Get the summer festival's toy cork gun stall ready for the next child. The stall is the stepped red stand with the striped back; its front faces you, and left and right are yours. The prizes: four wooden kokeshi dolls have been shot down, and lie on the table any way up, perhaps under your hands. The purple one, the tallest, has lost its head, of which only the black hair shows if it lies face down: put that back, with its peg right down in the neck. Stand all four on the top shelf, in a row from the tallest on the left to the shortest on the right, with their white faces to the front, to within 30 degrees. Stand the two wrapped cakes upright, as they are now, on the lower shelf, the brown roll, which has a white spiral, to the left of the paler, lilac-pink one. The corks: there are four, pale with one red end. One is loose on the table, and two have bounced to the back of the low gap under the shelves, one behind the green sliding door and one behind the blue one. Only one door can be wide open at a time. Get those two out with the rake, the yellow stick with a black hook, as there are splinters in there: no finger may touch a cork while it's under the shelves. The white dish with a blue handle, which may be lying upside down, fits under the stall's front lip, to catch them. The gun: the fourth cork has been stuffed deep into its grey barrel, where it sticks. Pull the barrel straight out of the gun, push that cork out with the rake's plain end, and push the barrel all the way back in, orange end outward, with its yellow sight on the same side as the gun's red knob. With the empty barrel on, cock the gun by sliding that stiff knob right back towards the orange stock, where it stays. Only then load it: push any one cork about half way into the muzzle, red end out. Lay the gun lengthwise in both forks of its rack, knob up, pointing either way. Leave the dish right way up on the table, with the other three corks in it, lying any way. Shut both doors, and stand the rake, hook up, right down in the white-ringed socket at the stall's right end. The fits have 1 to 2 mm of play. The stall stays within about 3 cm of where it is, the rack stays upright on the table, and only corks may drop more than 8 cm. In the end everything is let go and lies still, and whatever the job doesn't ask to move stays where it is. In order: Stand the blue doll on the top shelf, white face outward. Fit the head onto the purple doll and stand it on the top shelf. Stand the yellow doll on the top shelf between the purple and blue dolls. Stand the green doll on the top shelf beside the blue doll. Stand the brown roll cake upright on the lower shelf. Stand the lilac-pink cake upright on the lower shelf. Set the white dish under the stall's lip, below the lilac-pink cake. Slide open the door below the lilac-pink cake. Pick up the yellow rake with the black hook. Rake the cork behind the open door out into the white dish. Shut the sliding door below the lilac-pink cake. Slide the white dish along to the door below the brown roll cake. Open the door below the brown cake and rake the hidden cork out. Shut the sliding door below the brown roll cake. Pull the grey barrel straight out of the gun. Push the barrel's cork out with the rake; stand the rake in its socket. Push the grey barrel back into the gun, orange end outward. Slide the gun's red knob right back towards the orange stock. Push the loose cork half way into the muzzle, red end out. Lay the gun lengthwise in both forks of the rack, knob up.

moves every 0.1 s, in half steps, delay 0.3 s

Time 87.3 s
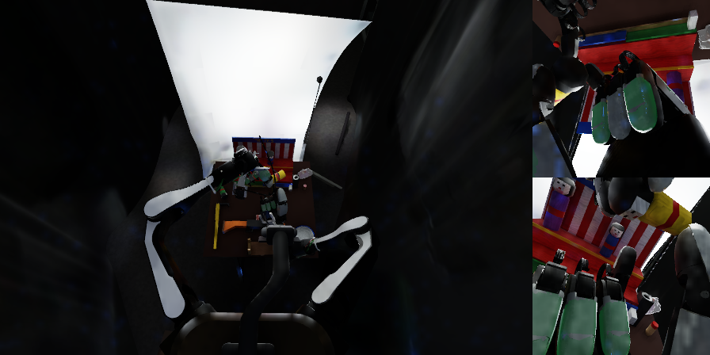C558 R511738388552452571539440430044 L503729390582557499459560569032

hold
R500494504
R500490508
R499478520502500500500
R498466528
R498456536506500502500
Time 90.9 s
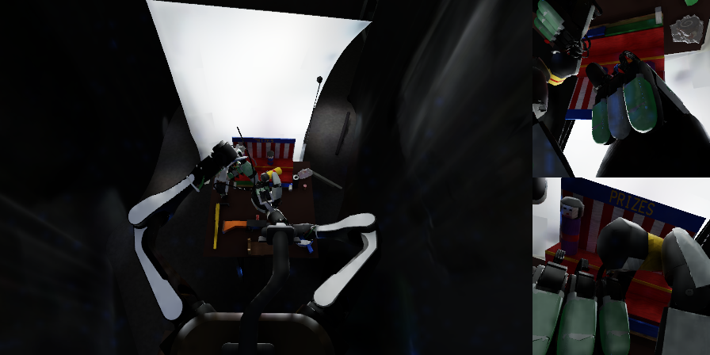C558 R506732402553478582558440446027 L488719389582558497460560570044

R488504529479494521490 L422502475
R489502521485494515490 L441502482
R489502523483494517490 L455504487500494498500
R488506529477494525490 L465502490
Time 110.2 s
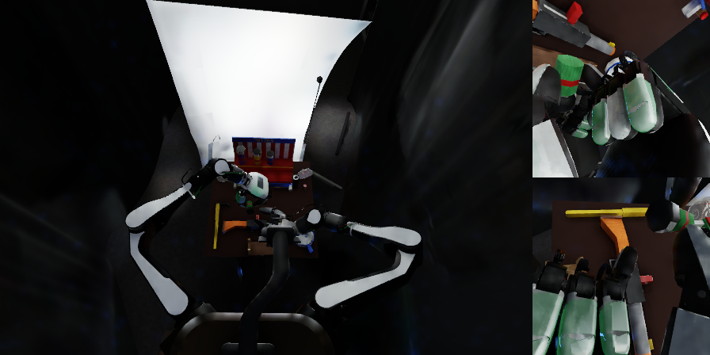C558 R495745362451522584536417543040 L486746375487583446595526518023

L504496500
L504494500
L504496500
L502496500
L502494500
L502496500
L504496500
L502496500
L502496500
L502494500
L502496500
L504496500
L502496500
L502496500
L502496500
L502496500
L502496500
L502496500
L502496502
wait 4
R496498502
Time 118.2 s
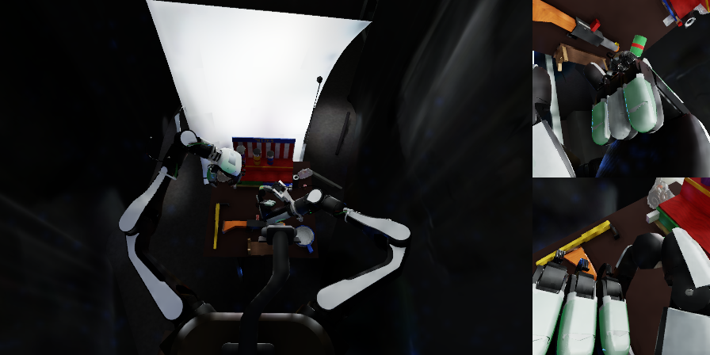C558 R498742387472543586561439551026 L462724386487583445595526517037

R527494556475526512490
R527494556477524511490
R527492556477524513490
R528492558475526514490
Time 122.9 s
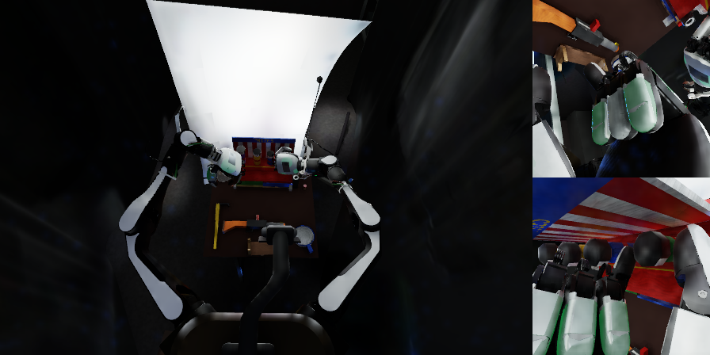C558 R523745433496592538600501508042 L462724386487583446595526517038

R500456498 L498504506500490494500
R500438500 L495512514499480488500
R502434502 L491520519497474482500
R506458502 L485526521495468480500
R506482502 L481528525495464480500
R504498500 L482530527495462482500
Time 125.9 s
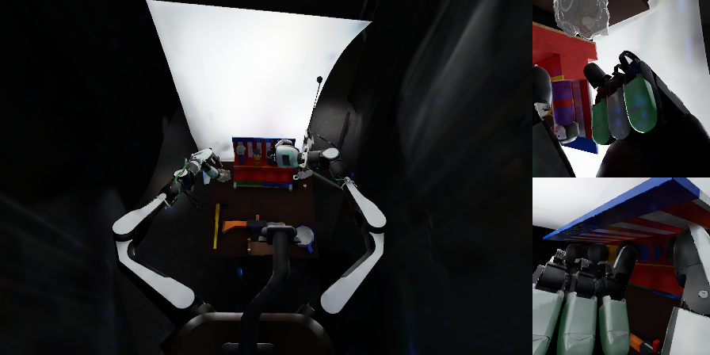C558 R522733433496592538600501508042 L452757422585552510481512597038

L501514512494486498500
L503512512496486496500
L503508510498490498500
L502510506496492498500
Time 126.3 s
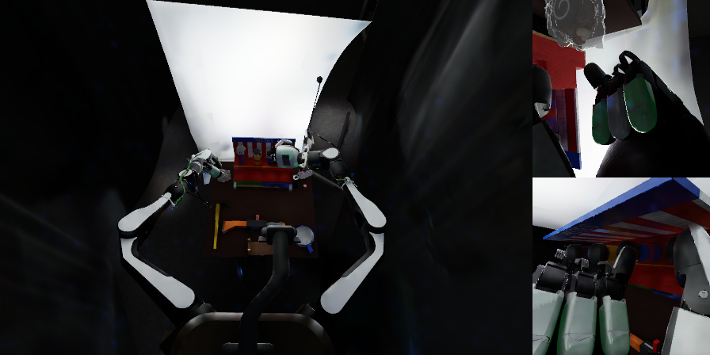C558 R522733433496592538600501508042 L452760425584550519469517593038

L502510508496490498500
L502506506498492500500
L502504502
hold
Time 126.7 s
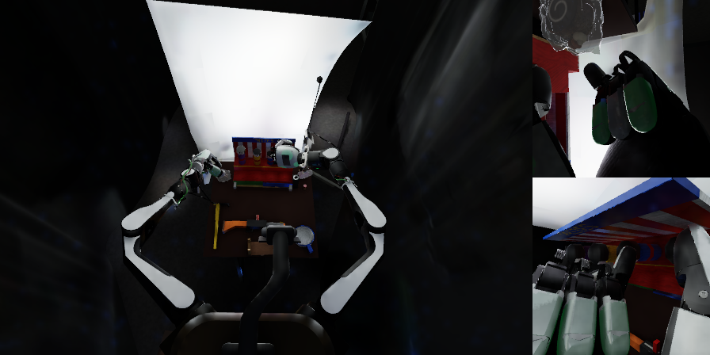C558 R522733433496592538600501508042 L451761427584549524462520590038

hold
hold
L502506500
L502512500
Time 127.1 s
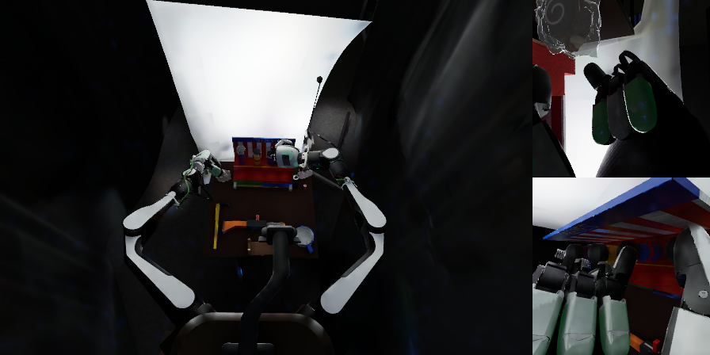C558 R522733433496592538600501508042 L451762427583550526460521589038

L500528498
L498536498
L498534498
L500528498
L500522498
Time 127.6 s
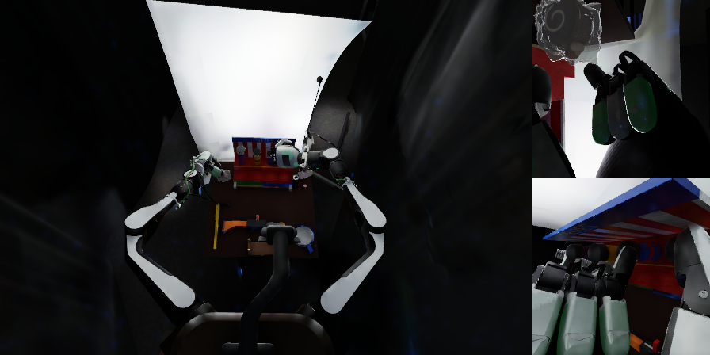C558 R522733433496592538600501508042 L451765428583549527459521589038

L500522498
L500520498
L500518498
L500518498
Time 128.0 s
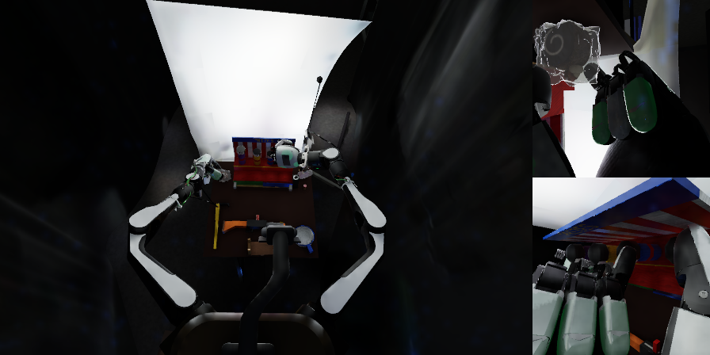C558 R522733433496592538600501508042 L451769427583549527459521589038

L500516500
L500510500500502500460
L502506500500502500460
L502502498500502500476
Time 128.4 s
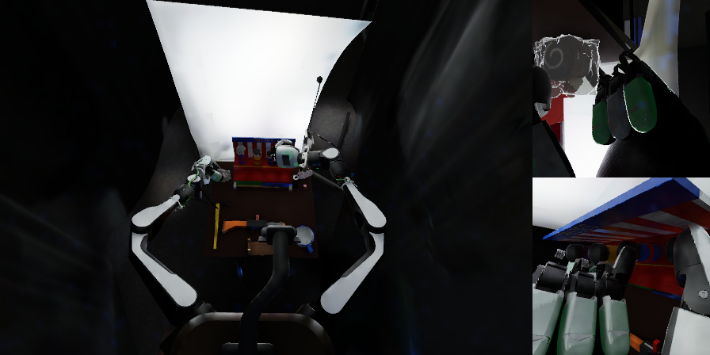C558 R522733433496592538600501508042 L451772427583549527459521589038

L500502498498500500477
L500502498498500500477
hold
hold
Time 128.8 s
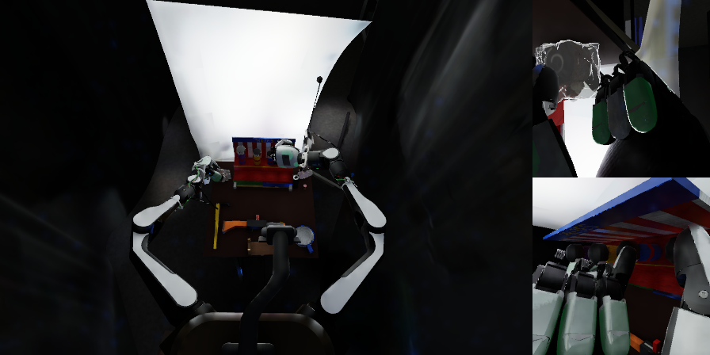C558 R522733433496592538600501508042 L451773427583549526460521589026

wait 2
L500476498
L502448498
L515420481502496492490
L520402465505490486490
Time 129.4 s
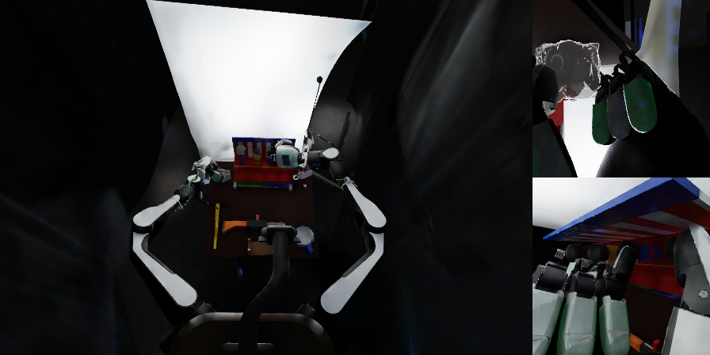C558 R522733433496592538600501508042 L451773427583550525460521589026

L525404446503486486490
L530408438503484486490
L545416441503478488490
L557424444501472490490
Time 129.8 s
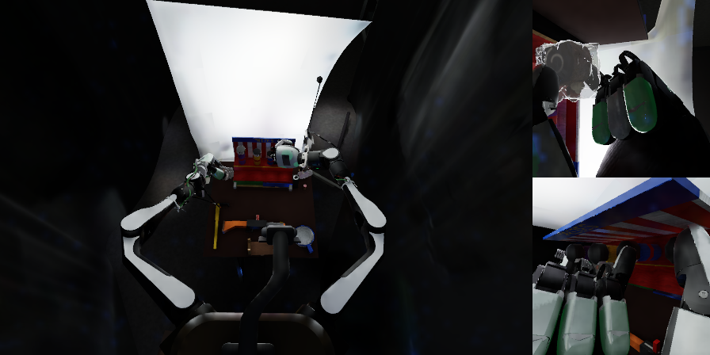C558 R522733433496592538600501508043 L456760422585546527459523588026

L568452466500468494490
L577476485498466500490
L576504505494468506490
L575516514494476508490
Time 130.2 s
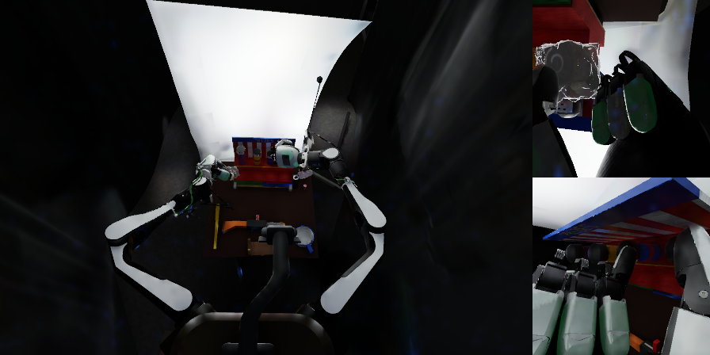C558 R522733433496592538600501508043 L464746412581540542446525580026

L563518516496482506490
L547518515498484506490
L535518516498486506490
L527518514498488504490
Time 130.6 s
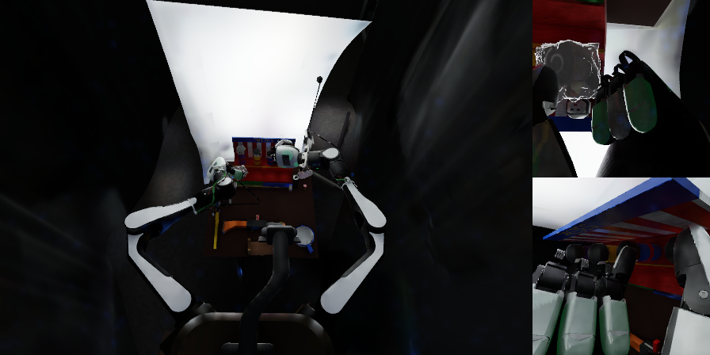C558 R522733433496592538600501508043 L474746413569544558429525566026

L521514511498490504490
L517512509498492504490
L512508507498494502490
L512508507500494502490
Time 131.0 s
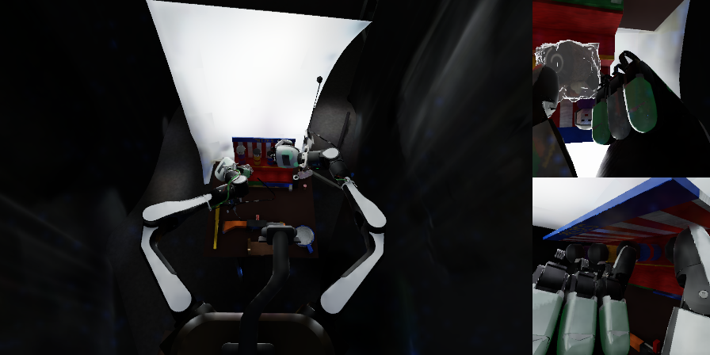C558 R522733433496592538600501508043 L479749416561547564422523558026

L511508509500492504490
L510510507500492504490
L510504505
L506502502
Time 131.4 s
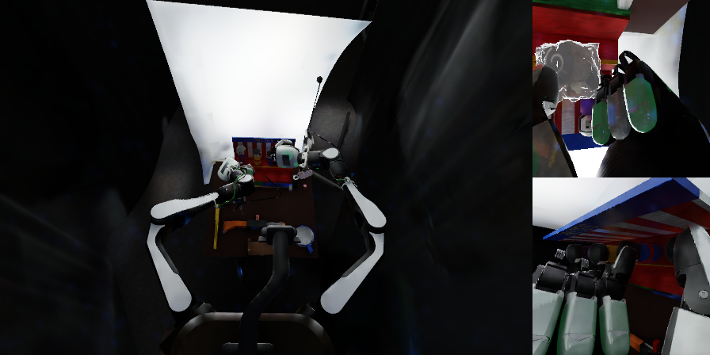C558 R522733433496592538600501508043 L481751418557549566419522554026

hold
hold
L498498502
L498498502
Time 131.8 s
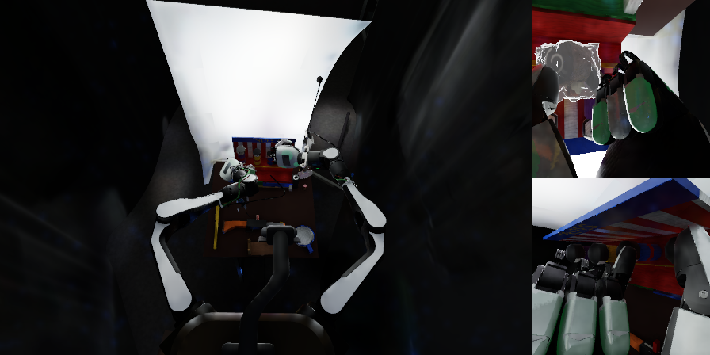C558 R522733433496592538600501508043 L482752419555550567418521553026

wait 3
L500508504
L500516506
L500516504
L502516502
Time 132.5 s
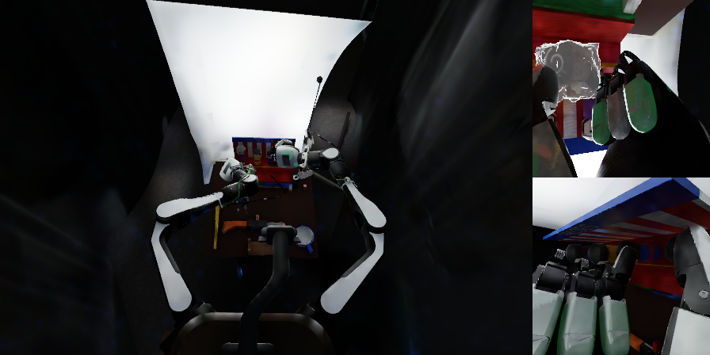C558 R522733433496592538600501508043 L482753419555549568417521552026

L502514502
L502516502
L502514502
L502510502
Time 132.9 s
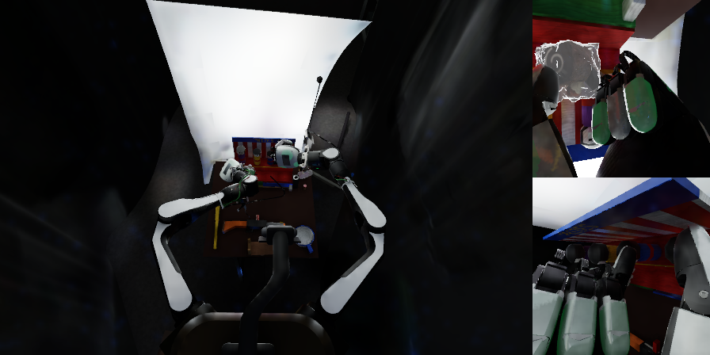C558 R522733433496592538600501508043 L482755420554549568417521552026

L502508500
L502506500500500500524
L502504500498500500524
L502500500500500500520
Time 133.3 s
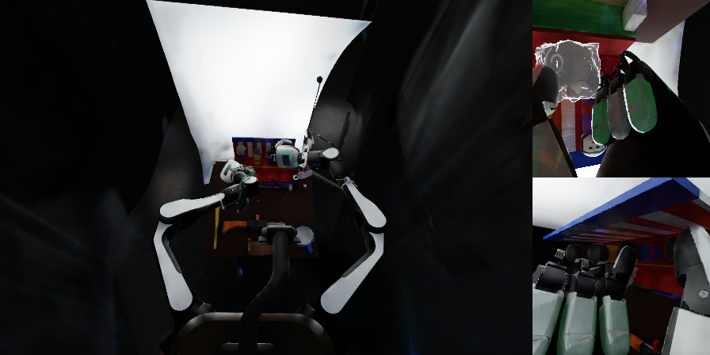C558 R522733433496592538600501508043 L482758420554549568417521552026

L502498500500500498511
L502500498500500500508
L500500500500500500506
L500500500500500500505
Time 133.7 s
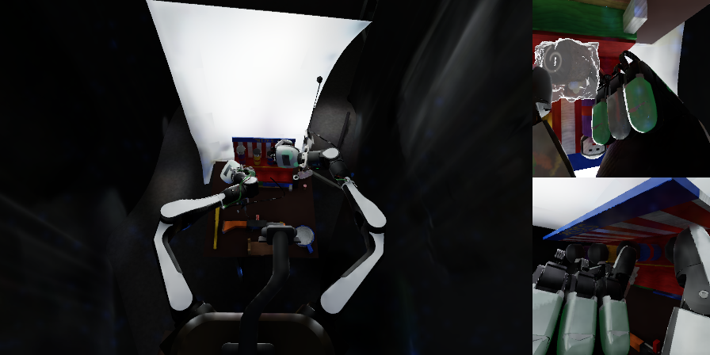C558 R522733433496592538600501508043 L482758420554549568417520551037

hold
R502498494498504502500 L502476500
R503494490494508504500 L502452500
R511488481489514511500 L480440501
R517484475485520513500 L456440501
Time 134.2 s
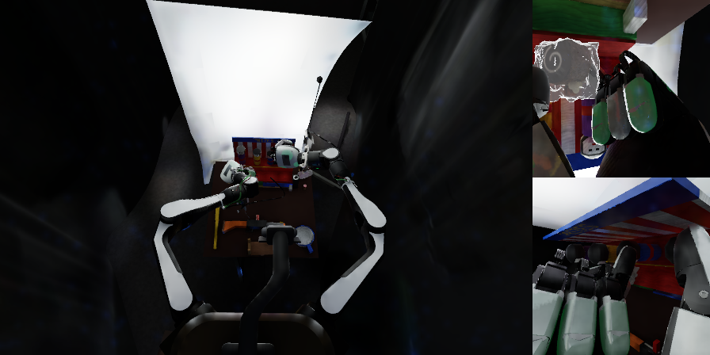C558 R522733433496592538600502508043 L482758420554550568417521551040

R517486481491516511500 L448462503
R517488485492514508500 L432482504
R517490485489518511500 L424496501
R515488483489518511500 L412500499
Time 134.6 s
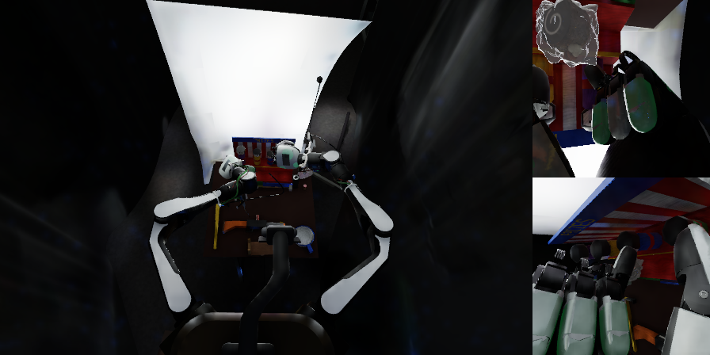C558 R523733429493595530600507499043 L482749420556549567418521554040

R511492489492512506500 L432500500
R511494491492512508500 L430500500
R513494489489516511500 L426500500
R515494485487518511500 L416500499
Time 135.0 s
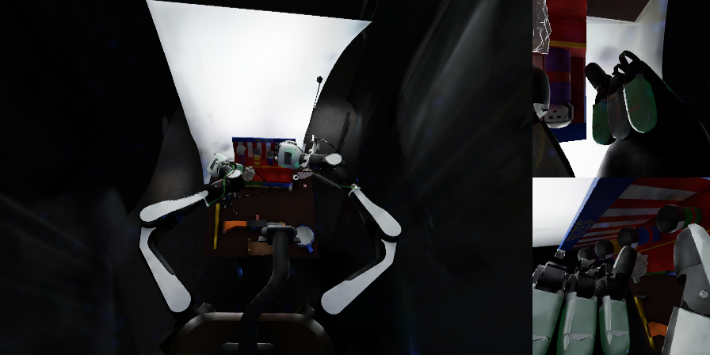C558 R525731426490597523598513487043 L470747420556548568418521553040

R511494491494512506500 L434500500
R512496493494512506500 L430500500
R511500491489516511500 L426500498
R513498489487518513500 L416500497
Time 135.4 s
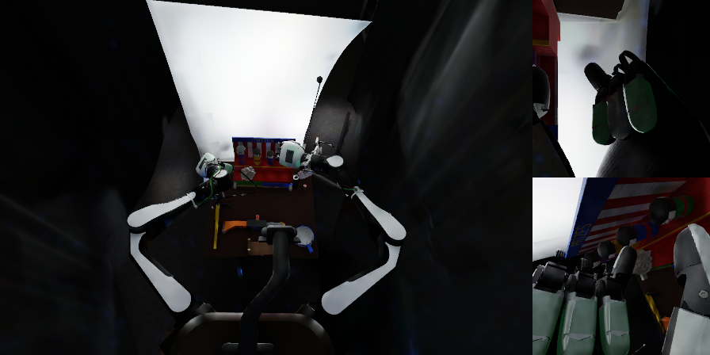C558 R527730424485598516595519476043 L457747420555549568417521553040

R512498493492512506500 L436500498
R512498495492512506500 L430500498
R512502493489516511500 L426500498
R514502495489518513500 L422500499
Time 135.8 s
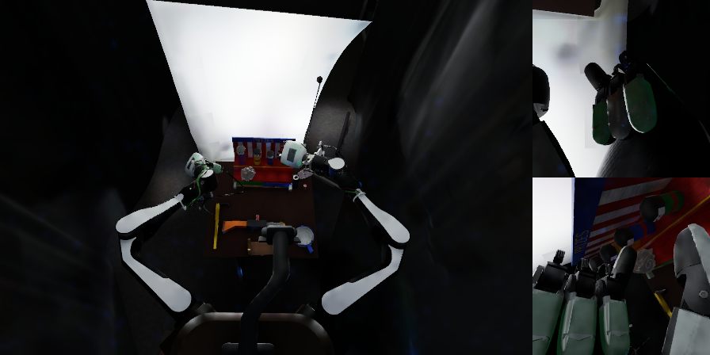C558 R529731422480597510591522465043 L445747420555549568418521553040

R518508495485522515496 L426500498
R520514495479526517500 L434500500
R522518497479528515500 L464500498
R522520501481528515500 L484498499
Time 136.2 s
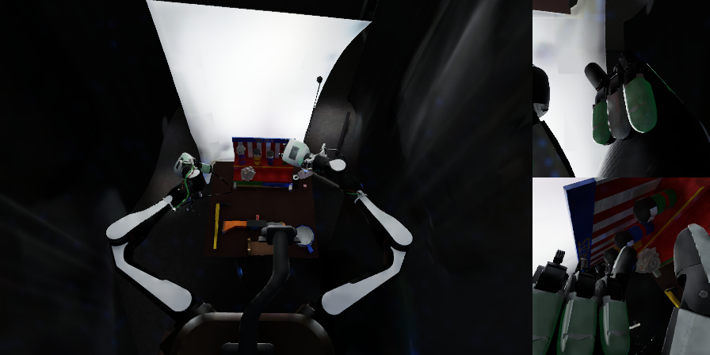C558 R531731421473596505584526453043 L435747421556549567418521553040

R520524503481528515500 L494500498
R520528505479528517500
R521532509479528517500
R521536513479528517500
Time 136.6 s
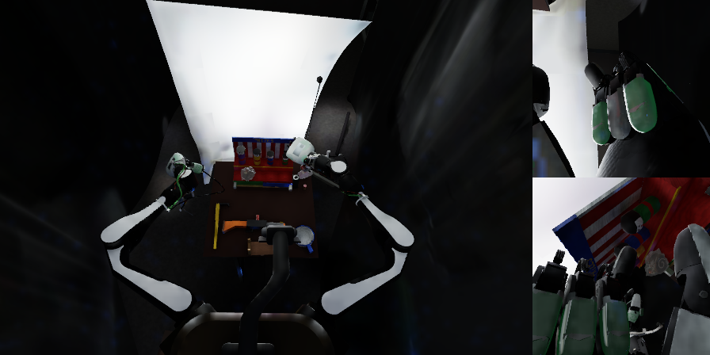C558 R534735420461592496570527434043 L428747421554549568417520552040

R521540517479528515500
R515542517477528515500
R515546521479526515500
R518550527481526513500
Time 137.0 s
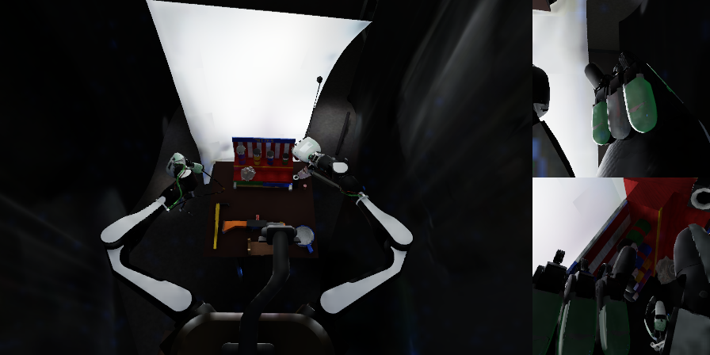C558 R539740421450586492554524420043 L428747421555549568417521552040

R516554527477528517495
R512552527481524513495
R507538520488514507500
R501532516490510507500
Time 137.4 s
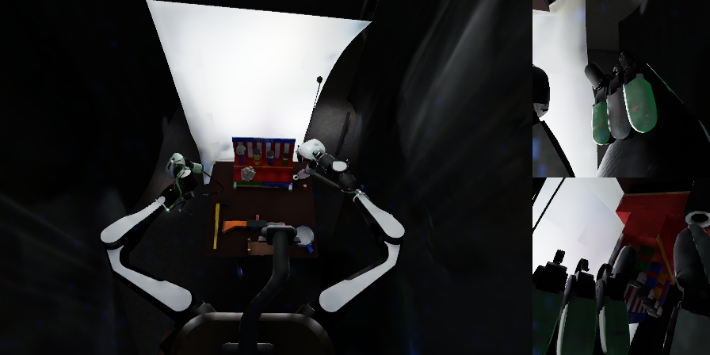C558 R542748424436577490534516408043 L428747420555549568417521552040

R499530516490512509500
R501528514490510507500
R501522512492508504500
R501518510494506502500
